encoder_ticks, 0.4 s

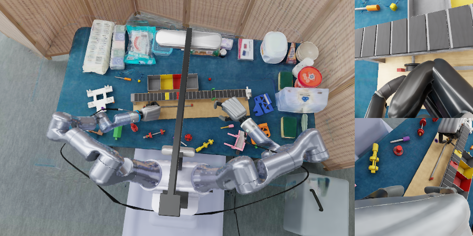R joints 30 -66 -1 -103 -99 66 -5, 319 -169 164, -7 61 -79, 75 55 36, 38, tips -13 96 122, -23 133 135, -28 81 85, -45 82 78, -63 85 73. L joints -31 -76 -16 -95 114 20 69, 348 179 30, 47 29 -84, 11 -96 -27, 21, tips -5 93 118, 14 118 145, 16 84 79, 34 89 74, 51 87 66. Camera -70 -10 1304, 29 3 -96, 9 -100 0
2385,1302,2033,875,923,2797,1994,38,-13,96,122,-23,133,135,-28,81,85,-45,82,78,-63,85,73,1690,1185,1868,965,3350,2281,2828,21,-5,93,118,14,118,145,16,84,79,34,89,74,51,87,66

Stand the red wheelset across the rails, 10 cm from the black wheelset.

2385,1302,2033,875,923,2797,1994,44,-12,97,121,-23,132,135,-28,81,85,-45,82,78,-63,85,73,1646,1278,1938,864,3411,2315,2780,27,-5,93,117,14,117,145,16,84,79,34,89,74,51,87,66
